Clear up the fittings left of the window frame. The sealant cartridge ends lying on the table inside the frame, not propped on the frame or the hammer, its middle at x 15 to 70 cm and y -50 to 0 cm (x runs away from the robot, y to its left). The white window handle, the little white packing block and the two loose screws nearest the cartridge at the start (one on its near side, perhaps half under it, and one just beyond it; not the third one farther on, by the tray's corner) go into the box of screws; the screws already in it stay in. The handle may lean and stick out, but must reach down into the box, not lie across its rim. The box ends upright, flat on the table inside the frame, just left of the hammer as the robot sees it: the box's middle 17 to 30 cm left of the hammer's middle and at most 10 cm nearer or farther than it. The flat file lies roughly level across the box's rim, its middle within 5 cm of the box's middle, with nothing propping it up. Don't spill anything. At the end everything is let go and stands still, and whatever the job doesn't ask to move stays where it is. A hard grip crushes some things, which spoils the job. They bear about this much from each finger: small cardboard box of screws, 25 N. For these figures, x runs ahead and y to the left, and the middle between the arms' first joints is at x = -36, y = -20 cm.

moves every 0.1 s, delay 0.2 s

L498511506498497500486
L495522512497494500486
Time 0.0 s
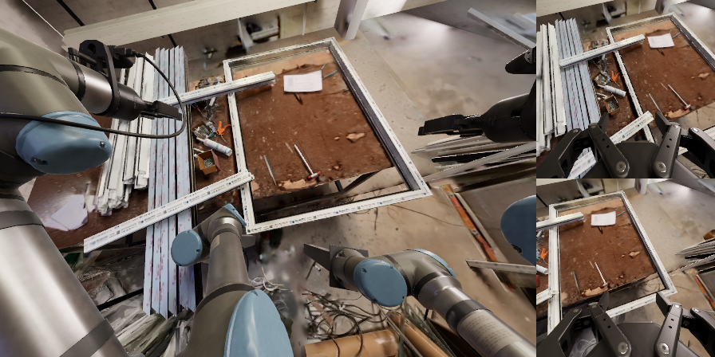C568 R599587312508588548599498487087 L416586337506587549599500488088

L491540522494488500487
L489549528493485501500
L487561535491482501500
L486566537490481501500
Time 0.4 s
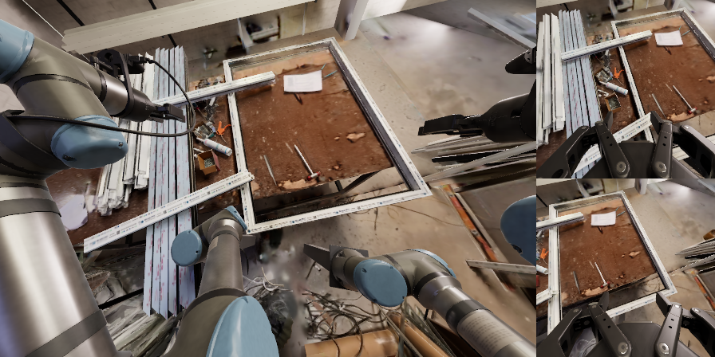C568 R599587312508588548599498487087 L414595342502589546600500497074

L485569538489480500500
L486569538489480500500
L485569538490480500500
L486570538490480501500
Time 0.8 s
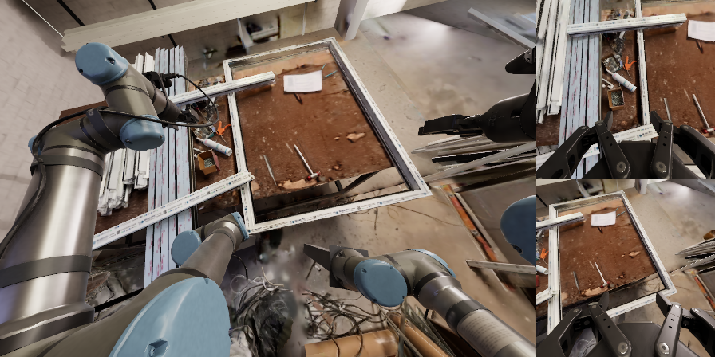C568 R599587312508588548599498487087 L409619356491594533598502521074

L485568539490480501500
L486568539490480501500
L485568539490480500500
L485568539490479501500
